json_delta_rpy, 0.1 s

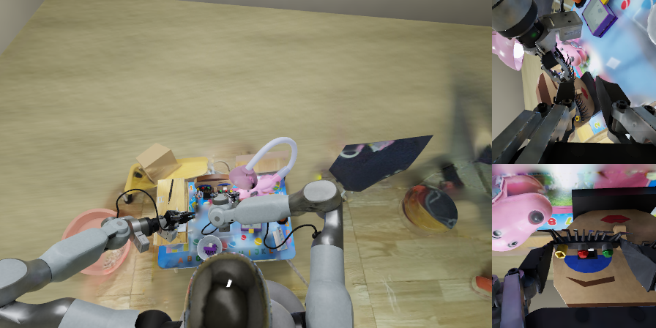R 536 45 98, 60 0 -80, 0 100 0, 69. L 405 177 195, 35 -77 -54, -47 36 -81, 22. Camera 42 -32 1288, 47 -2 -88, -7 -100 -1

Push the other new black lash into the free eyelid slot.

{"right": {"position": {"x": 0.7, "y": 0.5, "z": -0.5}, "rotation": {"roll": 0.1, "pitch": 0.2, "yaw": 0.1}, "grip": 0.69}}
